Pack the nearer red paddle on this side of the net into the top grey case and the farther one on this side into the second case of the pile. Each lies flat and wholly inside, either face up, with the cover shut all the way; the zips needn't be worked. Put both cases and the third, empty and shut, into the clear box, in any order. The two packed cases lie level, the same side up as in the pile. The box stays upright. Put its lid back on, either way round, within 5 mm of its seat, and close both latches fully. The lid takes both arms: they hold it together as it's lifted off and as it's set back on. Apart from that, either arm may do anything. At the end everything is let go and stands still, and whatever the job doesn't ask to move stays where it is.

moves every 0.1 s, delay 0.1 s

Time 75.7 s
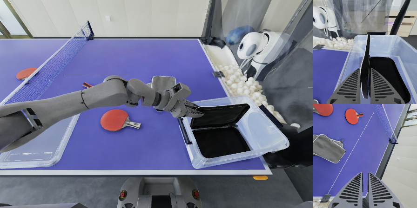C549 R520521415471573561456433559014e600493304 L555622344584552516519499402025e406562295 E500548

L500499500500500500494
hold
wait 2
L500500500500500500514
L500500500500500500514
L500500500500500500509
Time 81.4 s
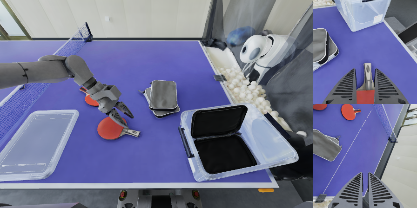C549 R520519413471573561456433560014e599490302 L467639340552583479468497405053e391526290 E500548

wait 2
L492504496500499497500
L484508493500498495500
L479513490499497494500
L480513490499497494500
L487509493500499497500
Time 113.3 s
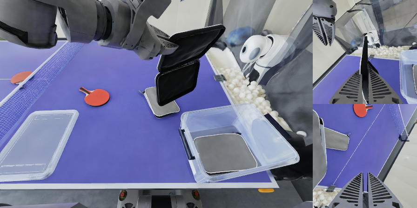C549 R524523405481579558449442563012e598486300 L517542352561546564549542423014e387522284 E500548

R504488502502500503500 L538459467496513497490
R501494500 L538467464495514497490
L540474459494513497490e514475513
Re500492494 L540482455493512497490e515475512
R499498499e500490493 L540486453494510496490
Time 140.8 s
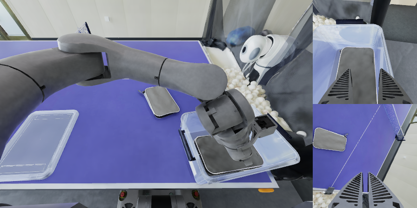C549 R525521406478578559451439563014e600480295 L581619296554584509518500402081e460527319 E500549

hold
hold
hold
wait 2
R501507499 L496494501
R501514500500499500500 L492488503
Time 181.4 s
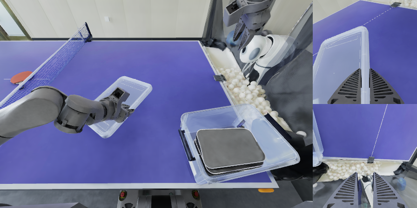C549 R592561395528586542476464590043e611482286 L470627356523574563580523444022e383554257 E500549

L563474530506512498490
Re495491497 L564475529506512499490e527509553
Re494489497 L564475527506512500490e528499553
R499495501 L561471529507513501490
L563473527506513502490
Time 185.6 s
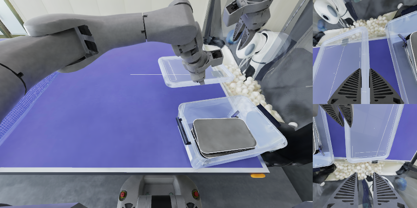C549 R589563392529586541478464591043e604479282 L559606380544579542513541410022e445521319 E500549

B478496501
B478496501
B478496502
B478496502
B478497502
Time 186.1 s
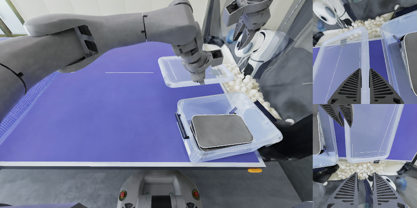C549 R594561395528586542476464590043e611476285 L564604383543579543514541410022e451518320 E500549

B478497501
B478497501
B479496501
B479496501
B478496501
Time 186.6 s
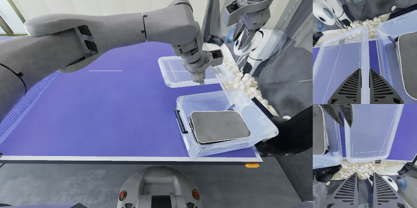C548 R593562395528586542476464590043e610477285 L563605383543579543514541410022e450519319 E500549

B478496502
B478496502
B478496501
B478496501
B478496501
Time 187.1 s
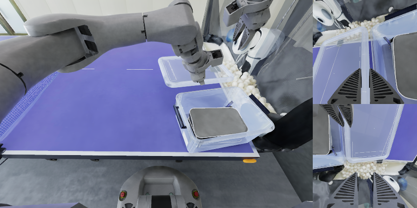C549 R592561395528586542477464590043e608476285 L562604383543579543514541410022e449518320 E500549

B478496502
B478496502
B478496502
B478496501
B478496501
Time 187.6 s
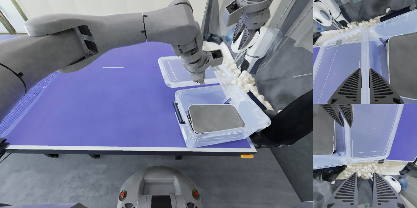C549 R592563392528586542477464590043e608479283 L562606380543579543514541410022e449521318 E500549

B478496501
B478496501
B478496501
B478497501
B478497502
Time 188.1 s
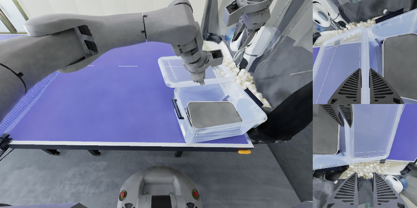C548 R592562395528586542477464590043e608478286 L562605383543579543514541410022e448520321 E500549

B478497502
B478496501
B478496501
B478496501
B478496502
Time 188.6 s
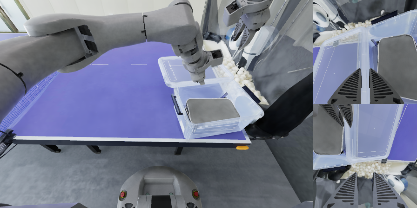C549 R593562391528586542477464590043e609478281 L563605379544579543513541410022e449520317 E500549

B478496502
B478496501
B478496501
B478496501
B478496501
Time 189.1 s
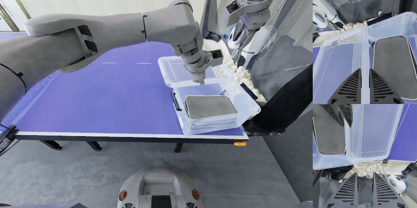C549 R591561396528586542477464590043e607477286 L561604383543579543514541410022e448519321 E500549

B478496502
B478496502
B478496502
B478496501
B478496501
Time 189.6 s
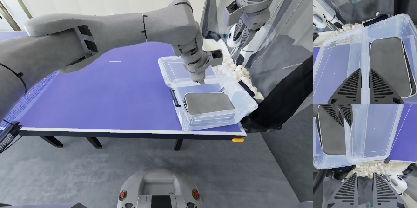C548 R592561395528586542477464590043e608477285 L562604383543579543514541410022e448519320 E500549

B478496501
B478496501
B478497502
B478497501
B478497501
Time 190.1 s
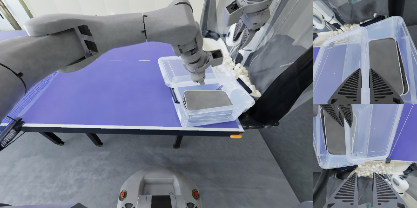C549 R591560395528586542476464590043e608475285 L561603382543579543515541410022e448518319 E500549

B478496501
B478496502
B478496502
B478496502
B478496501
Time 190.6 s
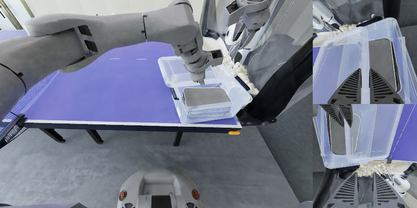C549 R595561399528586542476464590043e612476289 L565604387543579543514541410022e452518324 E500549

B478496501
B478496501
B478496501
B478496502
B478496502
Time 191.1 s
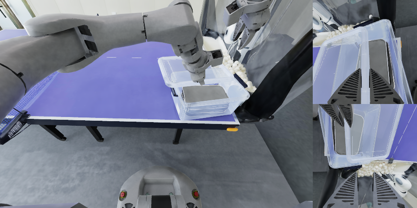C549 R590563390528586542477464590043e605479280 L560606378544579543514541410022e446521316 E500549

B478496502
B478496501
B478496501
B478496501
B478497501
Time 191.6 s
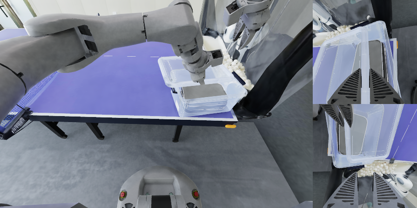C549 R595561397528586542476464590043e611476288 L565604385543579543514541410022e452518322 E500549

B478497501
B478497502
B478496502
B478496502
B478496501
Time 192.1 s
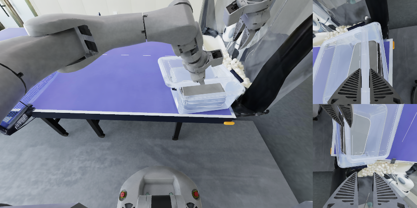C549 R592562395528586542476464590043e608478285 L562605382543579543514541410022e448520320 E500549

B478496501
B478496501
B478496501
B478496502
B478496502
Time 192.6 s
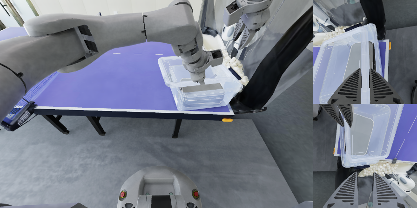C549 R593563395528586542477464590043e609478285 L563606382544579543514541410022e449521320 E500549

B478496502
B483497501
B488498500
B493498500
hold
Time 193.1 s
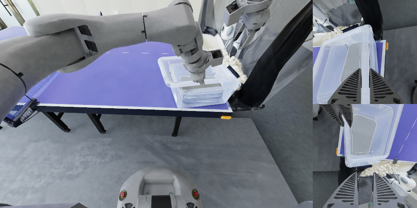C549 R593564394528586542476464590043e610480285 L563607382543579543514541410022e450522319 E500549

hold
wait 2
R505502497500500502500 L500495497501501500490
R511505495500500503500 L501490495501502499490
R524512491501500507500 L512495498
R534516488502500509500 L523504501500500501490e526493498
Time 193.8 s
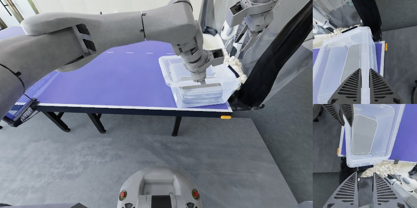C549 R596566393525587541478464590043e613482282 L564605381544579543513542410022e450521319 E500549

R543521485501501514500 L533507502e538493497
R549522484501501517500 L539502503
R533527492501501512500e530553476 L531501503
R513531501500500507500e516545495 L522501502
R504544501498501504500 L510500501
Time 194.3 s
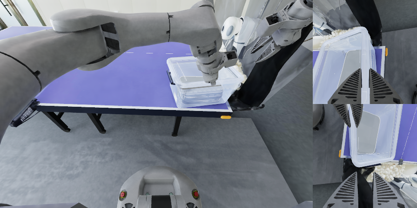C549 R615575390509590543485459590043e629496270 L577605384543579543513541410021e464517319 E500549

R503546501 L504499501
R501541503
R501539503e502522506
R501528502e503521504
R502524497
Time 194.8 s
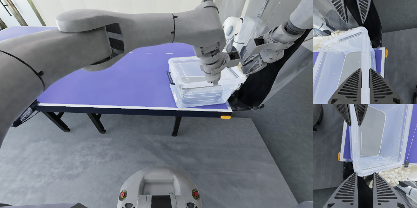C549 R615593392507591542487459590043e631506273 L578606384544579543513541410021e466516319 E500549

R501512498 Le500494499
R501504500 Le500494499
L500497501
hold
hold
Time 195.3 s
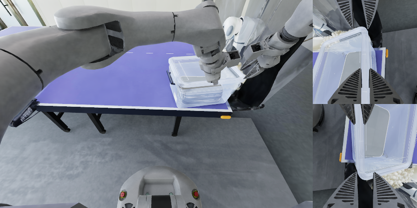C549 R616597392507591541487460591043e631509273 L579605385544579543513542410021e466515319 E500549

hold
hold
hold
hold
hold
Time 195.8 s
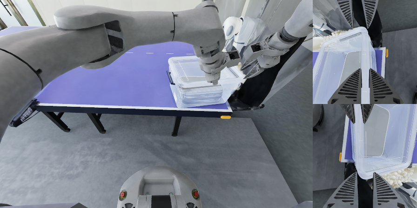C549 R616597392507591541487460591043e631509273 L578605385543579543513542410021e466515319 E500549

R500505500
R500511500500499500500
R499519499
R499525499498498501500
R500521498
R499514498
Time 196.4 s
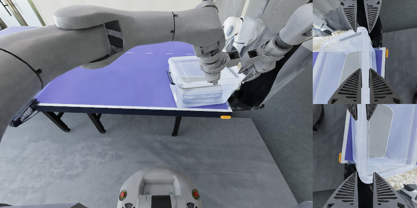C549 R616604392506591541486460591043e631511274 L578605385544579543513542410021e466515319 E500549

R497506498
R498502499
R498501499500500500460
R498500499500500500460
R499500499500500500476
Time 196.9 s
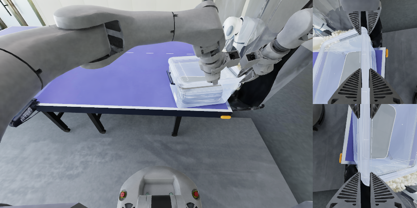C549 R616607392506591540485461591024e631512275 L578605385543579543513542410021e466515319 E500549

R499500499500500500478
R499500499500500500478
R499500500500500500479
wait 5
R500504500 L501505500
R500509500 L501509501
R502515500499501500490 L503515501499500499490
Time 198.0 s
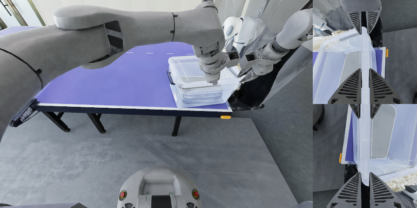C549 R616608392506591541485461591022e631512275 L578606385543579543513542410021e466516319 E500549

R502518500 L503519501
R502515500 L503516501
R501511500 L502512501
R501505501 L501506501
R500502500 L501502501
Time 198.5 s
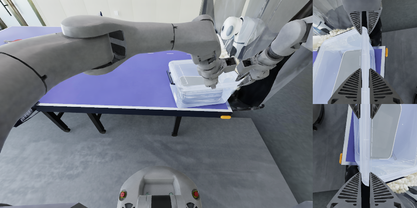C549 R617614392507592540486462591022e630513277 L579613386544579542513541410020e468519319 E500549

hold
hold
R500502500 L500502501
R500503500 L500504500
R500503500 L500504500
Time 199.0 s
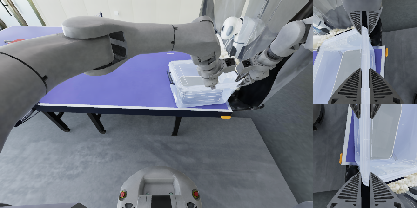C549 R617615392507592540486462591022e630513277 L579613386544579542513541410020e468519319 E500549

R500503500 L501503500
R500503500 L500503501
R500503500 L500503501
R500502500 L501503501
hold
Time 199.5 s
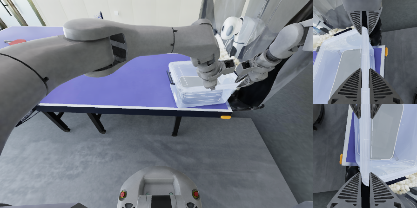C549 R617616392507592540486462591022e630514277 L579615386544579542513541410020e468520319 E500549

R500501500 L500502500
R500502500 L500502500
R500503500 L500503500
R500503500 L500503500
R500502500 L501503500
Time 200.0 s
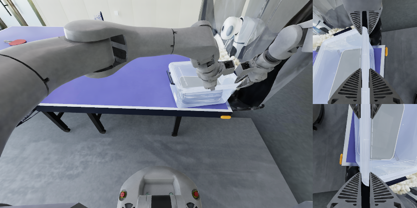C549 R617617392507592540486462591022e630514277 L579616386544579542513541410020e468521319 E500549

R500502500 L501503500
R500503499 L500503500
R500503499 L500503500
R500504499 L500504500
R500504499 L500503499
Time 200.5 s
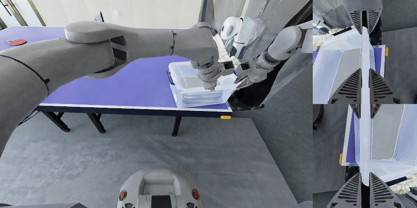C549 R617618393507591540486461591022e630514277 L579616386544579543514541410020e468521319 E500549

R500503498 L500503498
R500500500 L500500500
hold
hold
hold
hold
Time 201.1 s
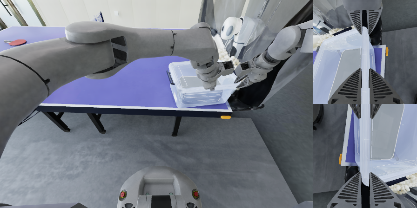C548 R617618392507591540487461591021e629514277 L579617386544579542513541410020e468521319 E500549

R500501499500500500514 L500501499500500500514
R500501499500500500505 L500501499500500500507
L500500499500500500506
hold
hold
hold
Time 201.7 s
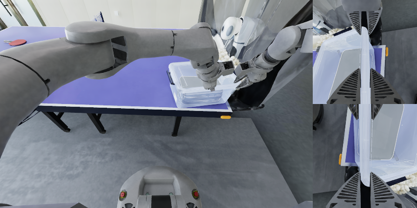C548 R616618392507591540487461591026e629514277 L579616386544579542513541410027e467521319 E500549

R500495498500500500514 L498494499500500500513
R500488498500500500514 L497487499500500500513
R500476499501502501509 L492475499499498499509
R500467500501504501500 L487467497498496498500
R492464509504513507505 L467465496491487495508
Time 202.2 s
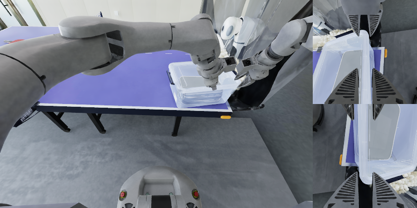C548 R615612391506592540488461591039e629513276 L578610384545579542515539409039e464520319 E500549

R484464517507522514505 L450466494484479491508
R485471520508527516507 L441474501481474493510
R488478519507528516505 L441480504481474495507
R491486518506528516506 L448482511482474497510e487495500
R493490518506527516500 L451484518483473498508e492476499
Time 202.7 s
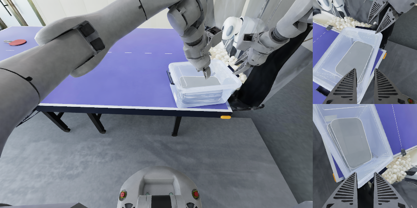C549 R607595402500587550535453581048e629512279 L557592382542584535553509415052e449522321 E500549

R497496518506527515507 L453477532487468497511
R499499519506528515505 L454477540490466497508
R502504518506528516507 L459489543493466495509e487469495
R504506518506528516505 L465494545496466492507e481473494
R507509519505528516507 L471501545501468487505
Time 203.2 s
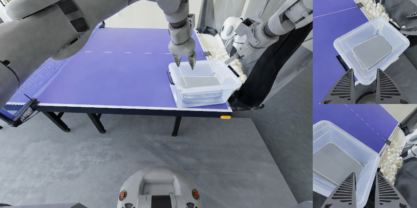C548 R603590412502579561581463546057e626517285 L536588395530589535588489454066e444512320 E500549

R506508522506527516505 L477511542504470484500
R508509523507527516506e497521508 L481527530504476484500
R510509523508527516505e497523506 L485531522504480484500e468530495
R515519519506527517506 L489528515504485487500e476521494
R516517520507528517500 L489519516504488489500
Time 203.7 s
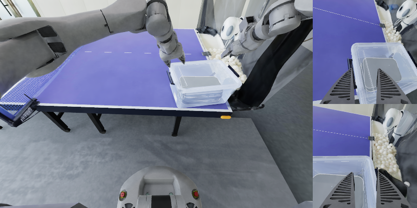C548 R606593424510572568599493492067e623525290 L527597411533577555593464494069e428522318 E500549

R518513522508528517500 L494512510503492493500
R518514521507527517500 L495511505501495496500
R521514520507527516500 L498505503e499492500
R522513519507526516500 L497502502e501485500
R521513515506523514500 L498492505
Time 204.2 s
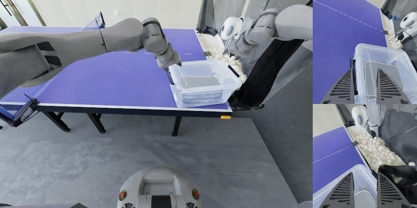C549 R614597435521568570585523452068e621532295 L525602413534573559591458500069e426526317 E500549

R520511513505520512500 L499493504
R516509510504515509500 L499498501
R514507507503512507500 Le502488500
R509505504502508505500 Le503485500
R505503503501505503500 L500493504
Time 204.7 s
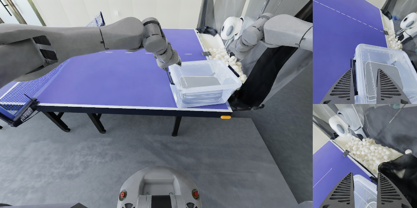C549 R622601440528568568562541433068e616537299 L525602413534573559590457500069e426522317 E500549

R502502501
L499502500
L499503499
hold
hold
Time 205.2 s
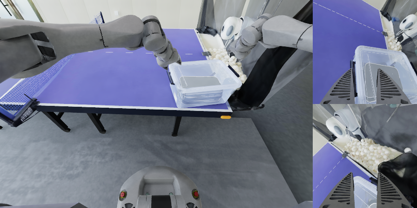C549 R623602441529568567559543432068e615538300 L525601414534573560590457500069e426520317 E500549

hold
hold
hold
R506505501 L496506499
R511509502 L492512499
R512515502 L490525500
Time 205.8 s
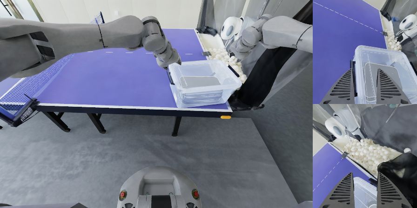C549 R624602441529568567559543431068e615538300 L524602414535573560590457500069e426520317 E500549

R510518501 L492534499
R505519499 L495537499
R501517498 L496535500
R499516499 L501522501
R500515500 L506509501
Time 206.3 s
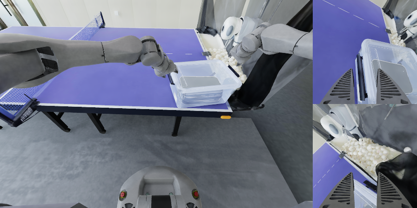C549 R627609442529568567559543432068e614541300 L522616414534573560590457500069e426526317 E500549

R500515499 L510501502
R501515499 L511499502
R501515499 L510495502e511492503
R500515499 L509491502e509489503
R498510499 L510485503
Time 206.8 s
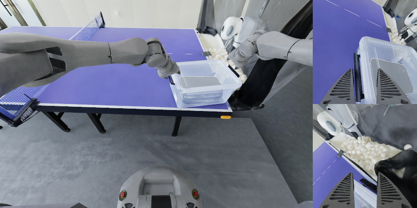C549 R627616442529568567559543432068e613543301 L526616414534573559590457501070e430526318 E500549

R497505499 L510486503
R493501498 L509491502
R490500498 L509494502
R489498497 L505497501
R490495498 L502498501
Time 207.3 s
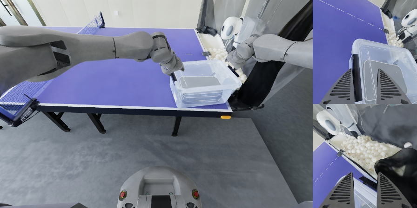C549 R625617441530568567558543431069e613544301 L531612415534573560590457500070e434523319 E500549

R489493499 Le503491500
R488493499 Le503490500
R487495498 L501496502
R488496498 L501496501
R490496499
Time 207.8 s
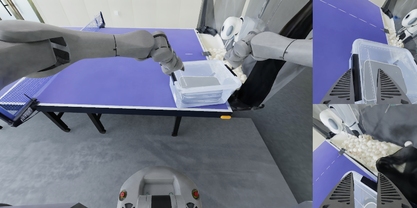C549 R621614440530568567559542431069e613543301 L531612415534573560590457501070e435521319 E500549

R488497500
R490498501
R491499502 L502500499e503494500
R492499502 L503500499e503494500
R492499502 L503499499
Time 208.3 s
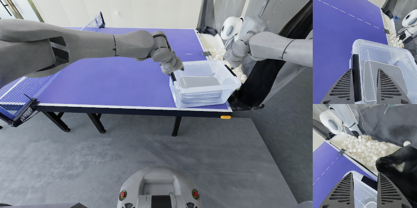C549 R620614439531568567558542430070e613543300 L530612416534573560591458501071e435521319 E500549

R492499502 L503499499
R492499502 L503499499
R492499502 L503499499
R492499502 L503499499
R497498502 L498498498
R502497503 L493497497
R504484503 L491485498
R506472502 L490475499
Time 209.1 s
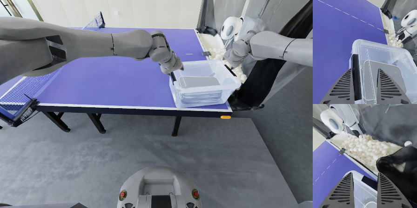C549 R620613440529568567559542431070e613542301 L529610415534572560590457500071e433519319 E500549

R505463502 L494467499
R503462502 L496467499
R501470502 L497475500
R501479501 L497485500
R500490500 L497494499
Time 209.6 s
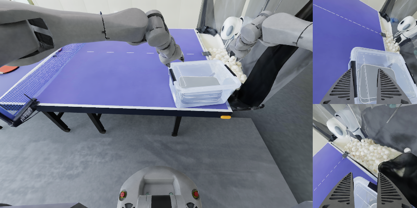C549 R621599440529568567559542431070e615537300 L528596415535572560590457500071e430513317 E500549

R500494500 L498499498e501491499
R500498500 L498502498e501492499
R501498500
R501498500
R501498500 L499502499
